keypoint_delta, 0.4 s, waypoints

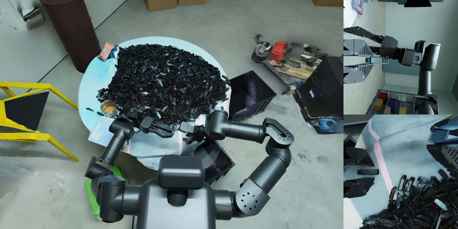R 117 1117 534, -29 92 26, 28 -18 94, 25. L 13 995 502, 93 3 -36, -35 -11 -93, 16. Camera 1174, 2 85 53, 100 -2 0

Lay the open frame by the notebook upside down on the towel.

R500500500499501495501499504 L437518499504403563486397535
